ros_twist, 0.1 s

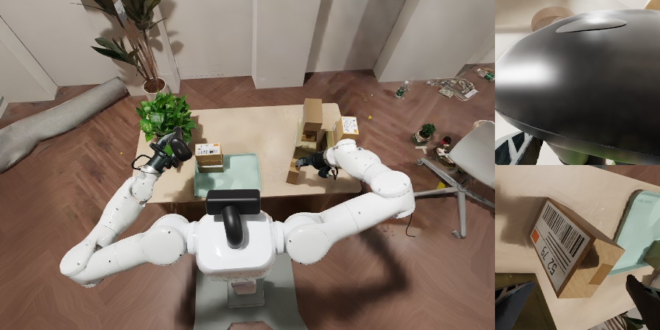R 430 -292 158, 28 53 -80, -26 85 47, 81. L 445 263 345, 84 -53 10, -20 -49 -84, 49. Camera -199 -46 1256, 49 1 -87, 0 -100 -2

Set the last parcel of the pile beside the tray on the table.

right_twist: {linear: {x: -0.016, y: -0.033, z: -0.017}, angular: {x: 0.15, y: -0.96, z: 1.17}}
right_gripper: {position: 0.082}
left_twist: {linear: {x: 0.000, y: 0.000, z: 0.000}, angular: {x: 0.00, y: 0.00, z: 0.00}}
left_gripper: {position: 0.005}
